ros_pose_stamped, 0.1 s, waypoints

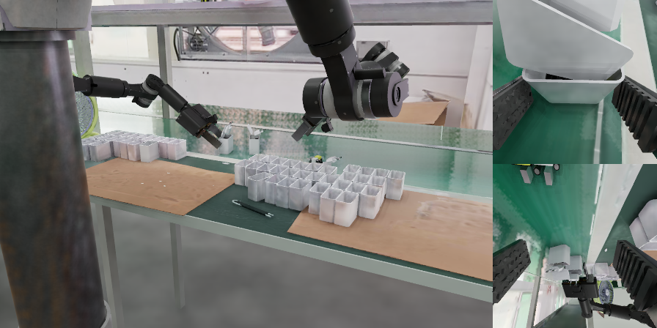R 618 -288 96, 0 62 -79, -100 4 3, 74. L 631 -8 36, 16 -75 -64, -98 -21 0, 66. Camera -427 -634 366, 85 43 -32, 45 -89 0
right_pose: {position: {x: 0.6182, y: -0.2880, z: 0.0958}, orientation: {x: -0.652, y: 0.684, z: 0.238, w: 0.225}}
right_gripper: {position: 0.0736}
left_pose: {position: {x: 0.6315, y: -0.0080, z: 0.0362}, orientation: {x: 0.706, y: -0.567, z: 0.329, w: 0.267}}
left_gripper: {position: 0.0655}

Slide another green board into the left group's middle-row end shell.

right_pose: {position: {x: 0.6362, y: -0.3237, z: 0.0758}, orientation: {x: -0.657, y: 0.700, z: 0.200, w: 0.195}}
right_gripper: {position: 0.0718}
left_pose: {position: {x: 0.6314, y: -0.0081, z: 0.0352}, orientation: {x: 0.706, y: -0.568, z: 0.327, w: 0.268}}
left_gripper: {position: 0.0800}
